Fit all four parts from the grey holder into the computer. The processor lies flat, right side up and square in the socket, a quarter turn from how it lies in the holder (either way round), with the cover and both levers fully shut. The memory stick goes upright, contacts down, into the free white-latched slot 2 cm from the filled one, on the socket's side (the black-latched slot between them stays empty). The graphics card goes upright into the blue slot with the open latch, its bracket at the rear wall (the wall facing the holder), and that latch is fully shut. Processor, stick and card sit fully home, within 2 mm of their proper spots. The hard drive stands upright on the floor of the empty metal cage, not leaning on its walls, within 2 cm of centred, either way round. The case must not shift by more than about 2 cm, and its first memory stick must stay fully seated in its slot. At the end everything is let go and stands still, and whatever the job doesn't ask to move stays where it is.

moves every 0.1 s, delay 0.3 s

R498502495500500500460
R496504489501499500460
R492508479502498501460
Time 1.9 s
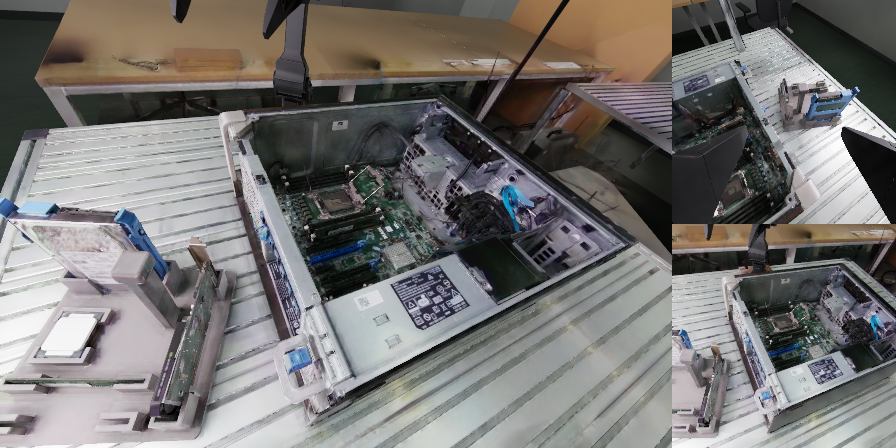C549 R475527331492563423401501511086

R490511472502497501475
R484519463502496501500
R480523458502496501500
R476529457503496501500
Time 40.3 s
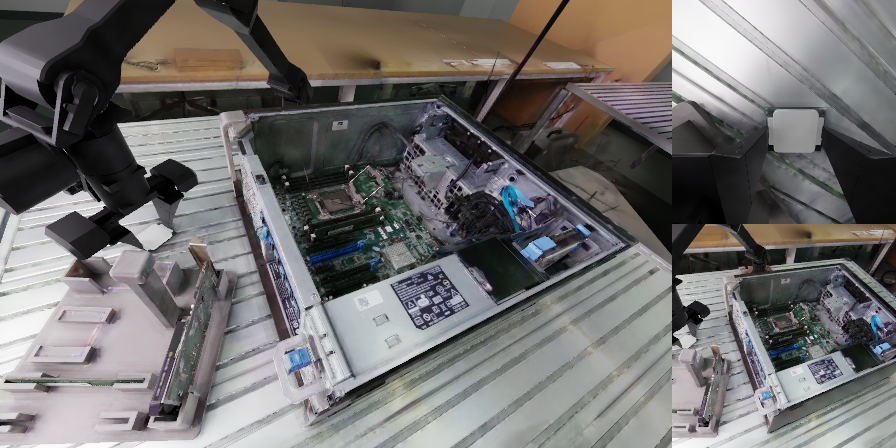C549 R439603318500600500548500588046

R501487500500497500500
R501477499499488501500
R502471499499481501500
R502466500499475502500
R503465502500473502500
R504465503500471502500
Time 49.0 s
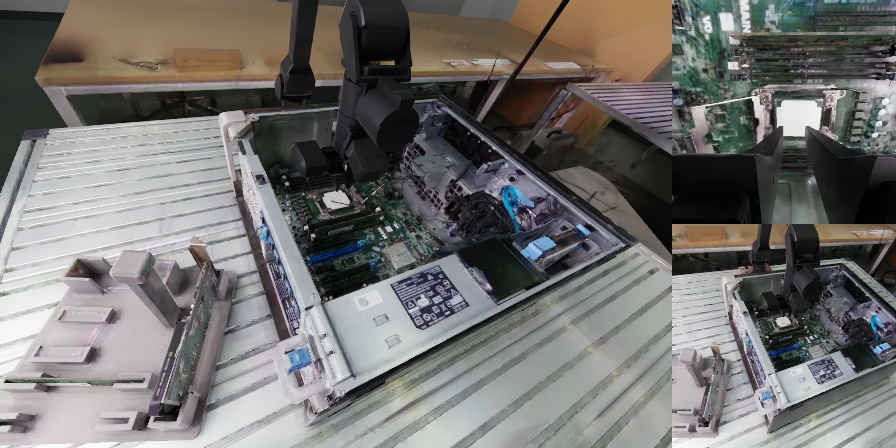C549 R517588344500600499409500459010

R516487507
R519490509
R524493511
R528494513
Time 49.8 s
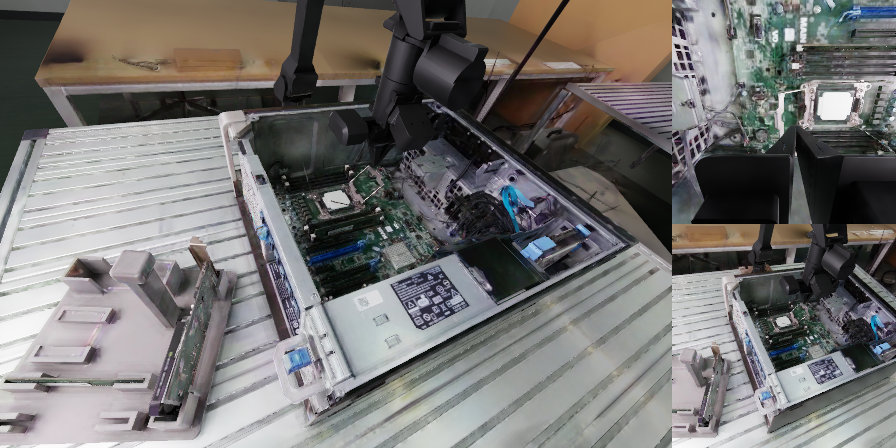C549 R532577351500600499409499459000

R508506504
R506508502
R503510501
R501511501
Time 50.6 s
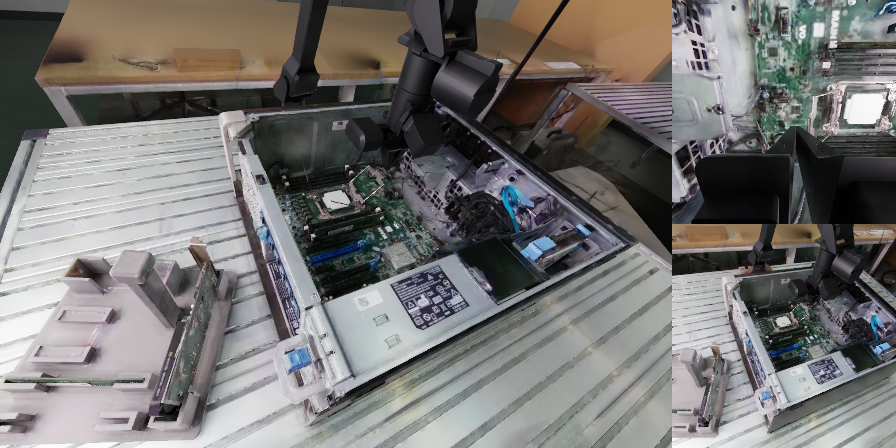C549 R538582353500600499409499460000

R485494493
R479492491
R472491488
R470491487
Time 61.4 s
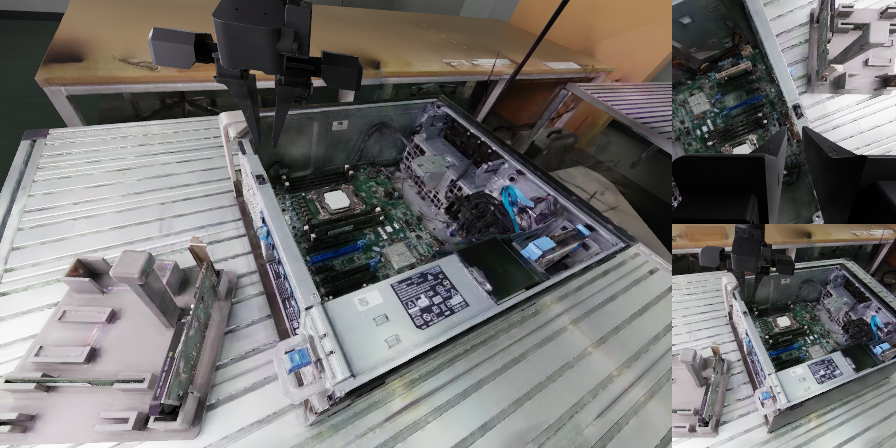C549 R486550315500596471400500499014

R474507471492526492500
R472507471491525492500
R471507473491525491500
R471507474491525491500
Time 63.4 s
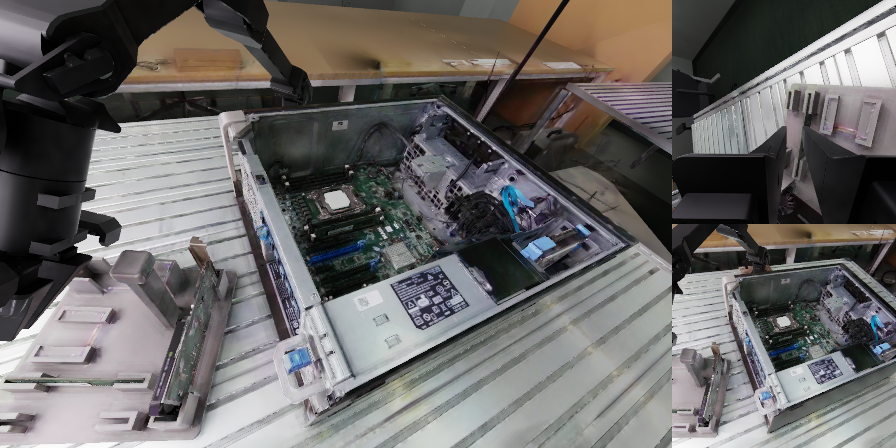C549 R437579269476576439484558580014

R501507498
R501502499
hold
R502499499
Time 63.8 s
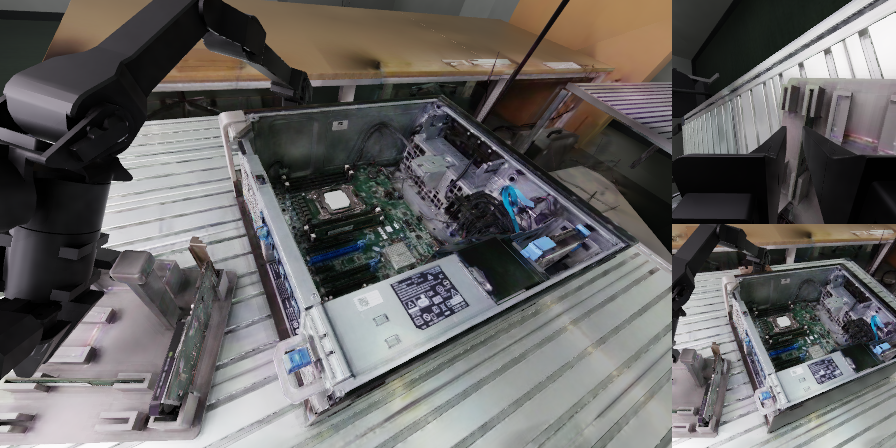C549 R437588265476576439484559579014

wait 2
R501501499
R501502499
R500504499
R500505499501499500500
R500504498
R500505498
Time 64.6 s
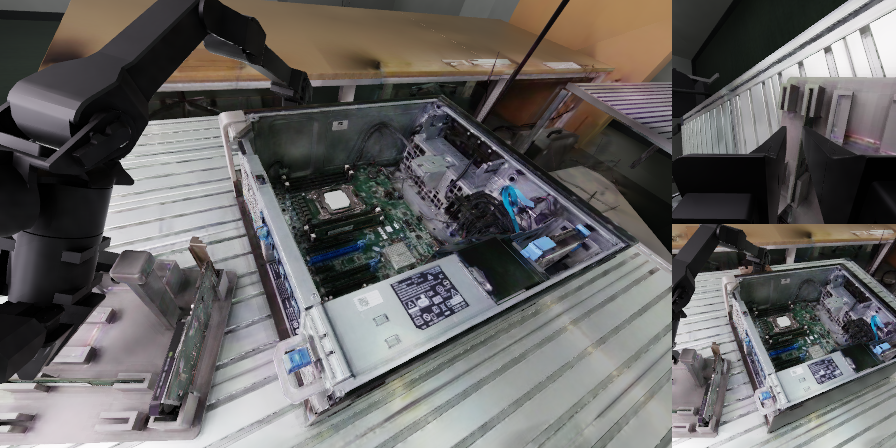C549 R437589264476576439484559579014

R500503499
R500504500
R499504500
R500503499
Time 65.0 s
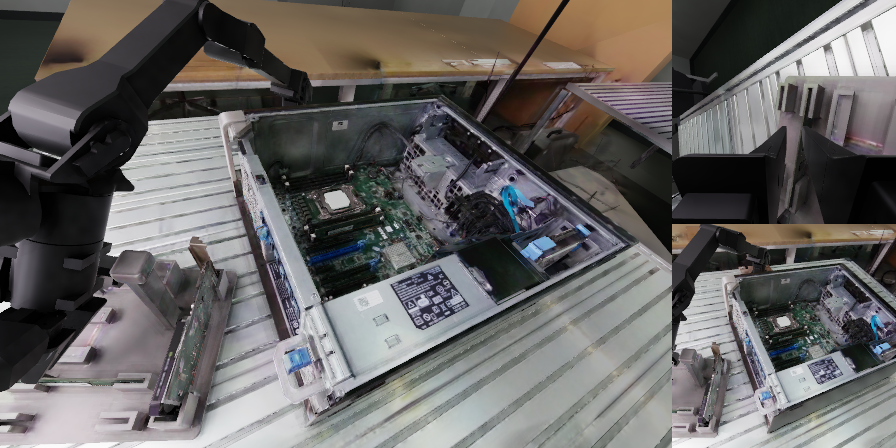C549 R437591264476576440484558580014

R500503499
R501505499501500500500
R500505500
R500504500
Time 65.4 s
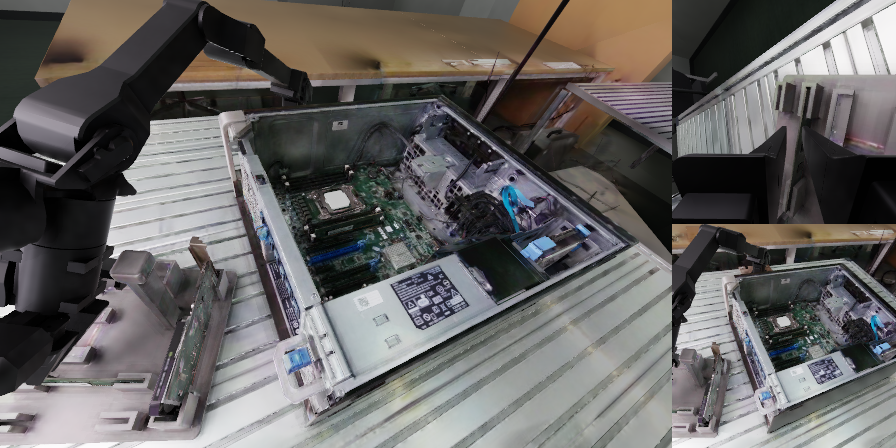C549 R437592264476576440484558580014

R501505500
R501504499
hold
hold
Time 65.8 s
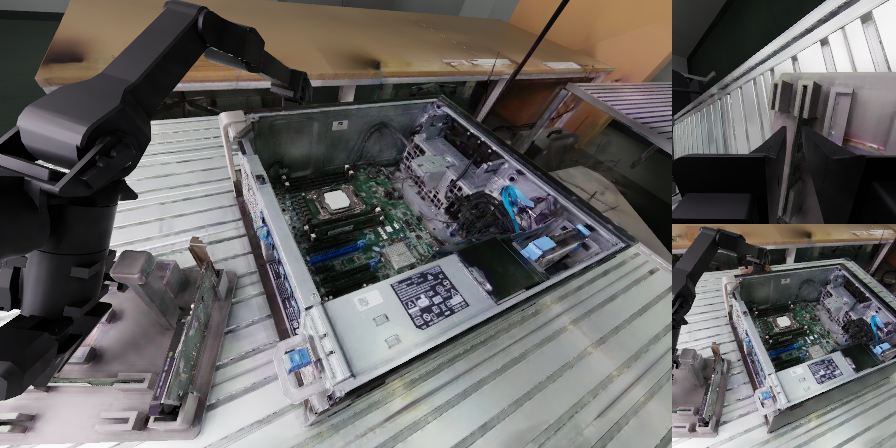C549 R437594264476577440484557580014

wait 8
R501499500501500500495
R501501500501500500495
R500501500500500500495
R499501501500500500495
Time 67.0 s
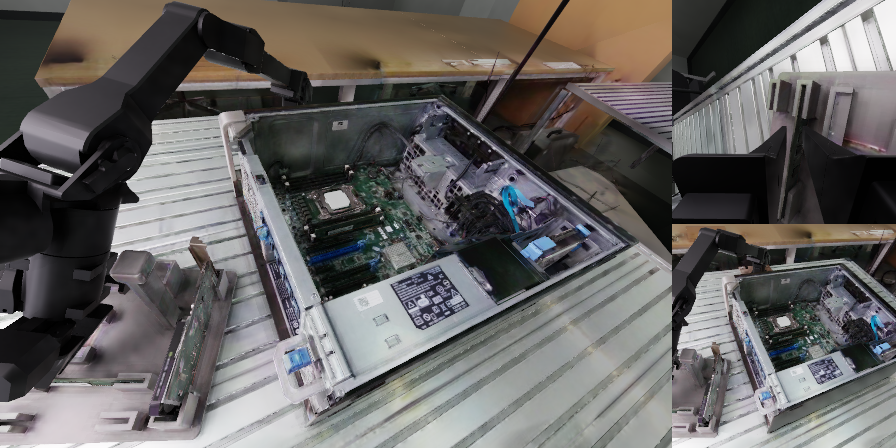C549 R437594264476577440484557580014

R500500501501500500495
R500498500500500500495
hold
hold
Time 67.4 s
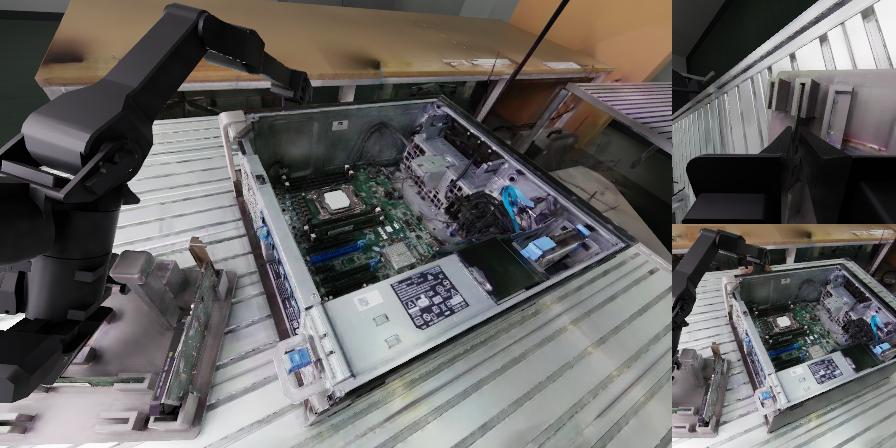C549 R437595264476577441484557580004

R500500500500500500508
hold
hold
hold
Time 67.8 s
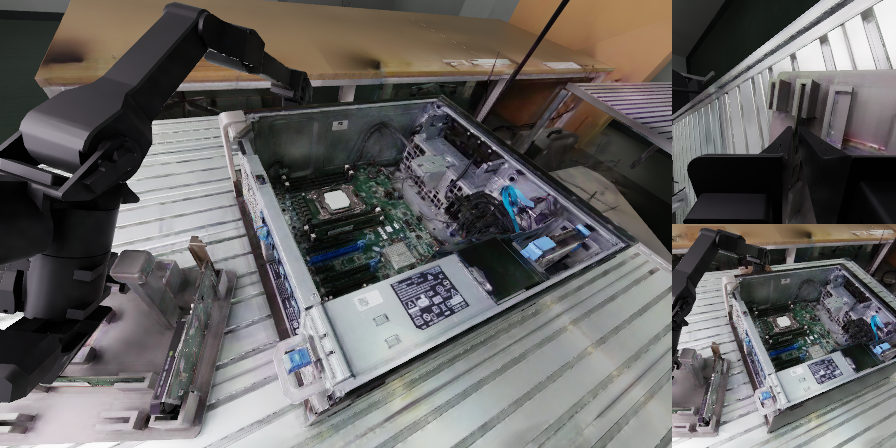C549 R437594264476577441484557580004

hold
R500495500
R500491500
R500488500498500500500
R500487500
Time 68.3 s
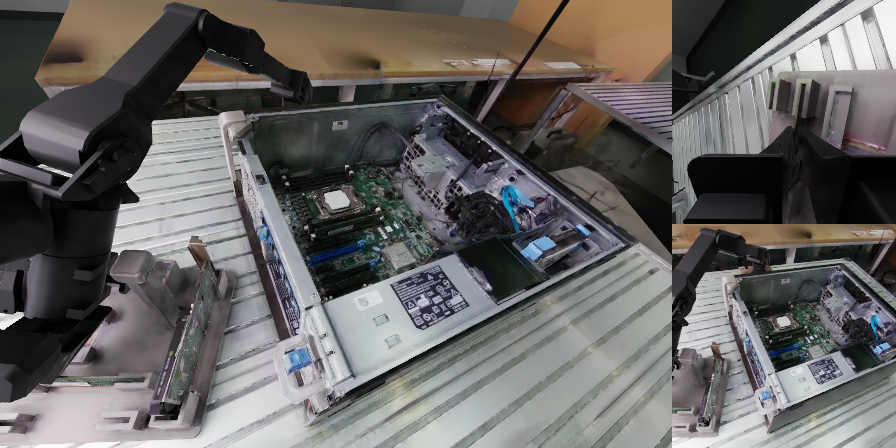C549 R437594264476577441484557581004

R501486500498500501500
R501485500
R500485500498500501500
R501486500
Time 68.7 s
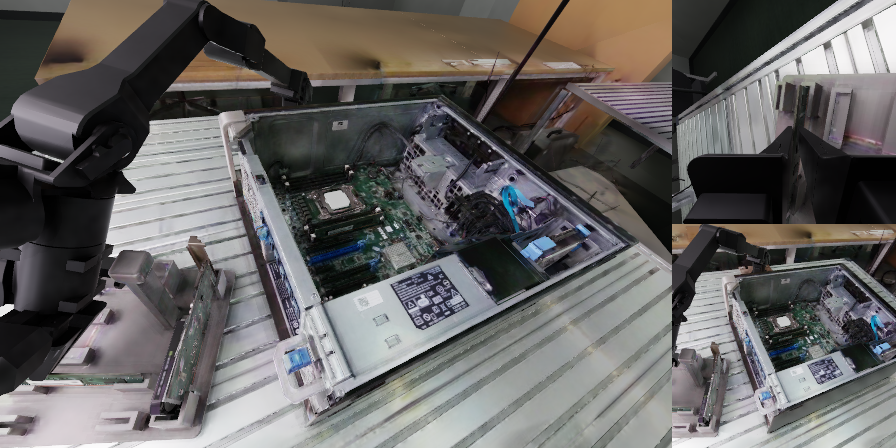C549 R437590264476576440483558580004

R501491501499500500500
R501492500
R501495500
R501498500
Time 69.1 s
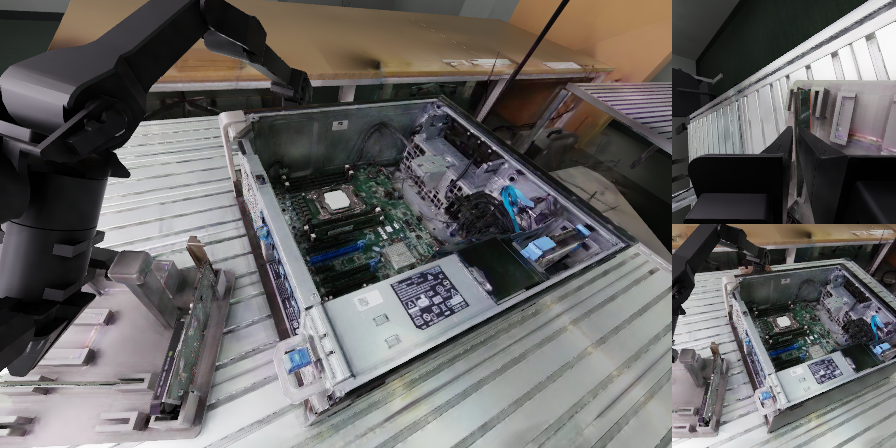C549 R437585264475574438482560578004

hold
hold
hold
hold
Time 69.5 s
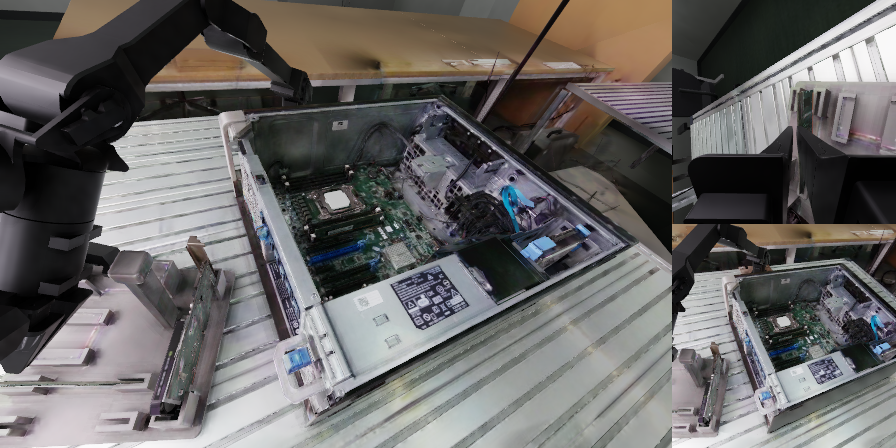C549 R437583264475574437482560578004

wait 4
R501502499500498500514
R503502498499496499514
R503503498499496499512
R503503499500497499500
R502502499500497499500
R502502498500496499500
R503504498500495499500
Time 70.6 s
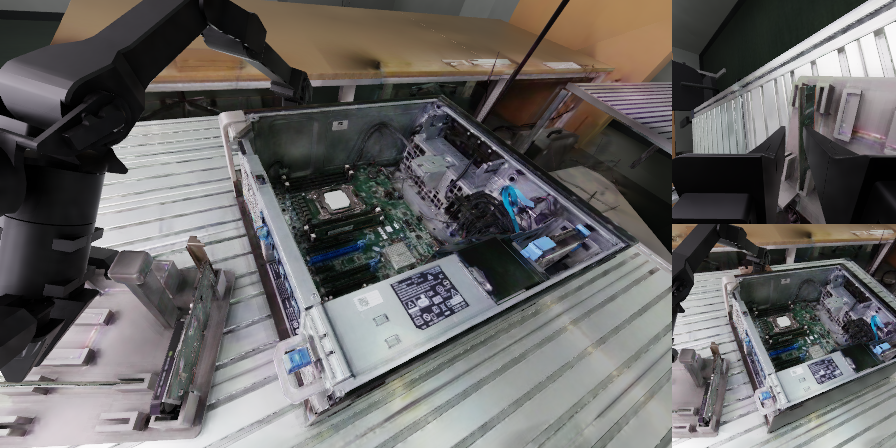C549 R439584263479574436480561577016

R502502498499496499500
R501503499
R500504499
R499504500
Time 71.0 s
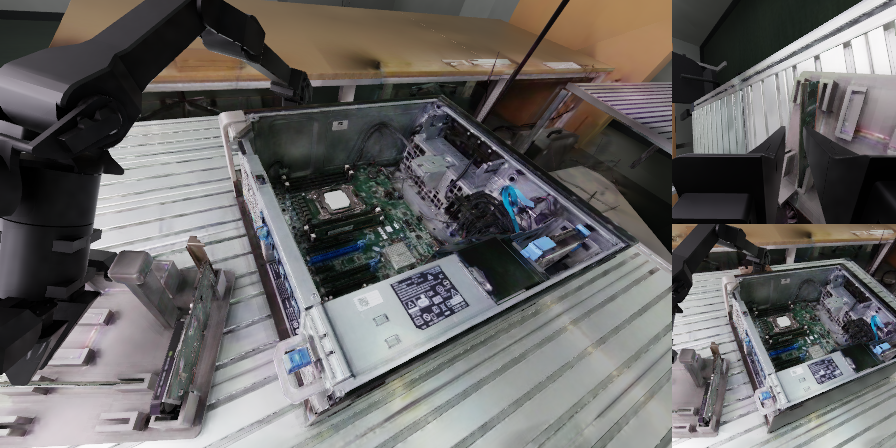C549 R440585263484574435477562575016

R499504499
R500505499
R500504499
R499504499
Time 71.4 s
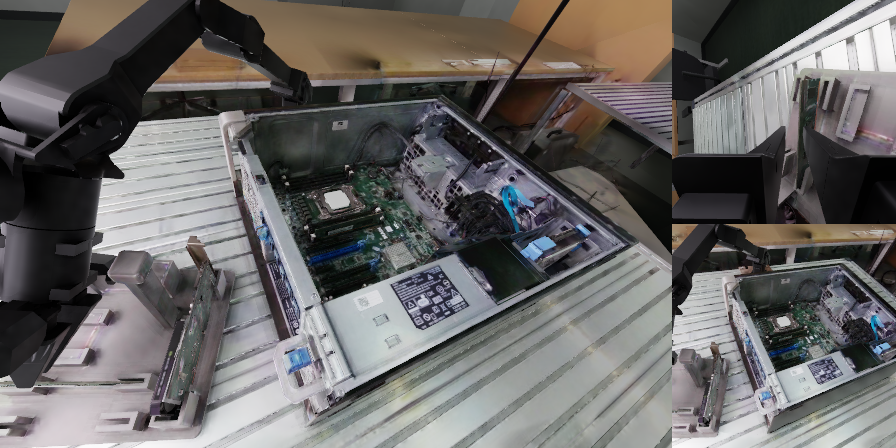C549 R440586262485574434477562575016

R499504499
R500505500
R500505500
R501504500
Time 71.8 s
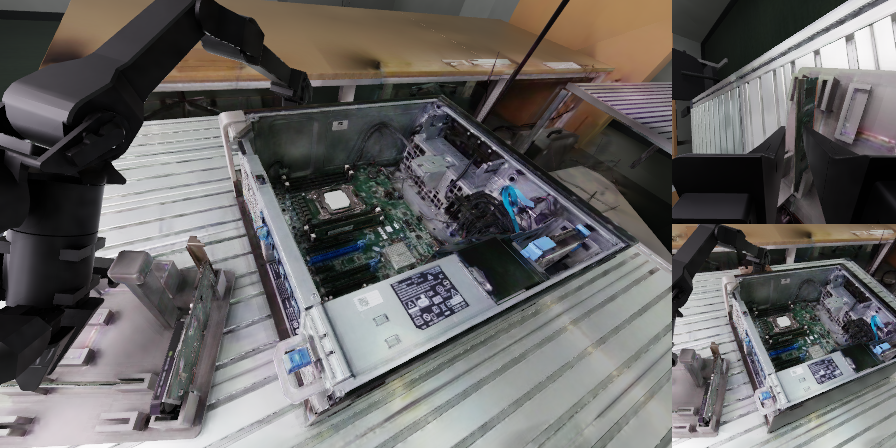C549 R440588262485574434477562575016

R500502500
hold
hold
hold
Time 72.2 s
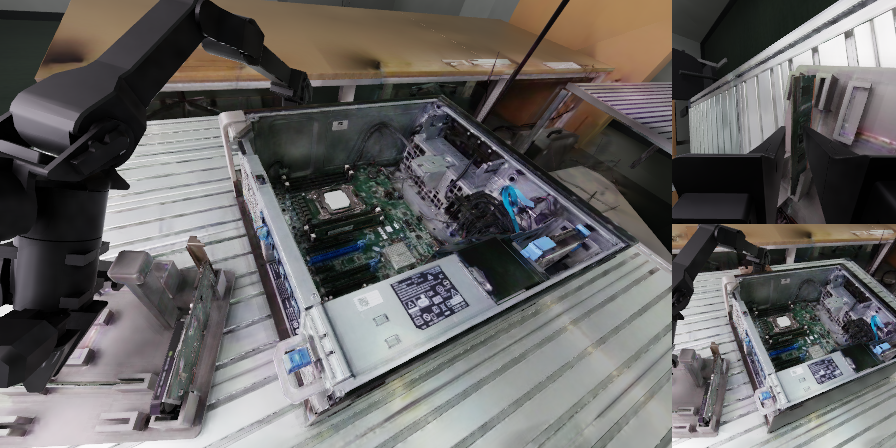C549 R440590262485574434477562575016

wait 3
R500500500500500500495
R500500500500500500495
R500501500500500500495
R500500500500500500495
R500501500501500500495
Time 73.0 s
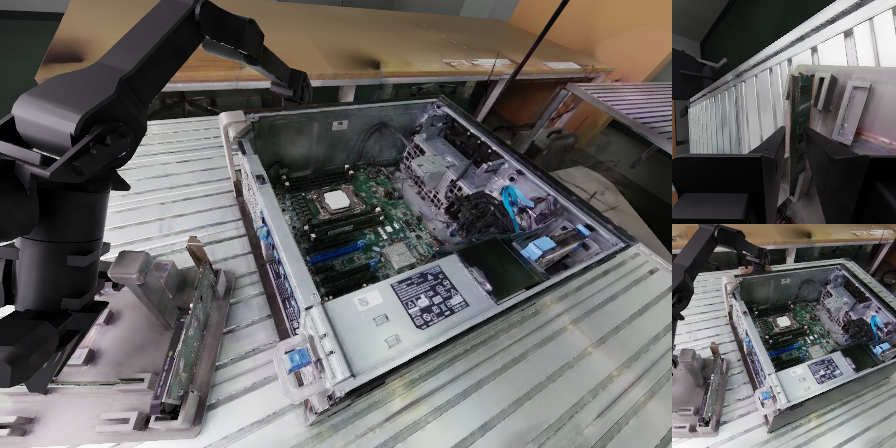C549 R440590262485574434477562575013

R500499500500500500495
R500500500500500500495
hold
hold
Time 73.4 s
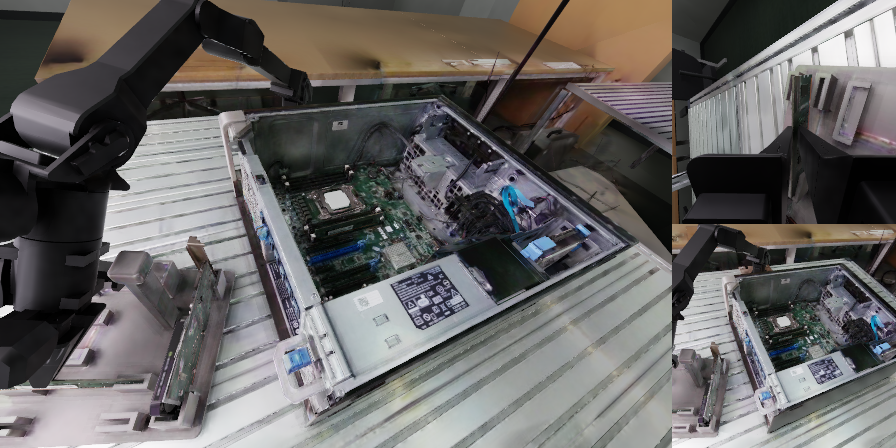C549 R440590262485574434477562575004

R500500500500500500506
hold
hold
hold
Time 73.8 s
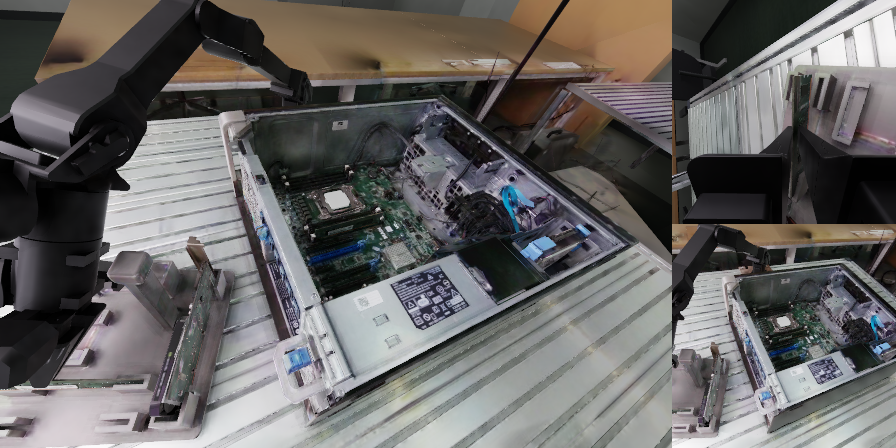C549 R440590262485574434477562575004

R499499500
R497498500
R496498500
R496498500
R495497500
R496496500
R496496500499500501500
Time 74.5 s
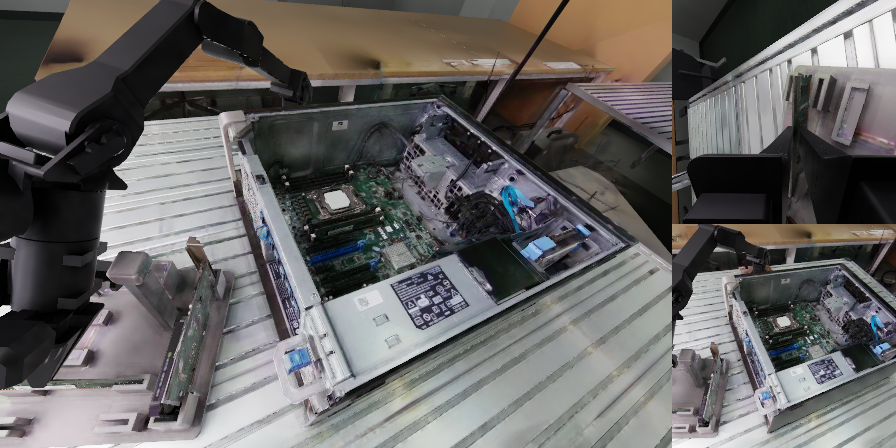C549 R439590262485574434477562575004

R496496499
R495497500
R496497500
R499499500
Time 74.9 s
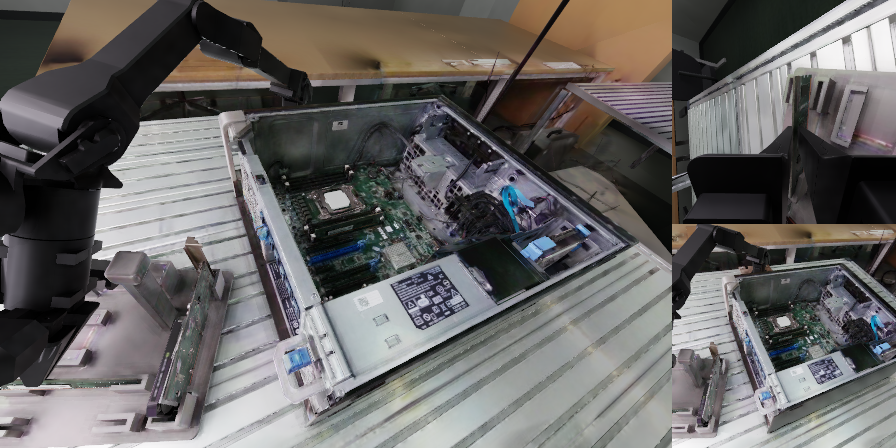C549 R438589262485574434477562575004

hold
R499498500
hold
hold
